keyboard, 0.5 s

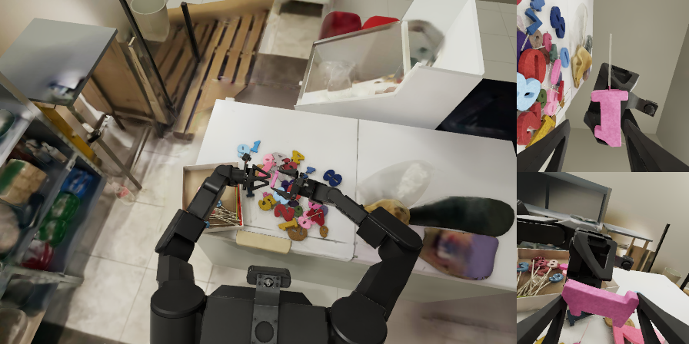R 79 974 478, -94 -1 33, 32 -26 91, 68. L 42 991 488, 99 6 -8, 6 -100 4, 56. Camera 1140, 1 89 47, 100 -1 0

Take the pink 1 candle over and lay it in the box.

R> f1 x6 L> d20 f1 s4 x1
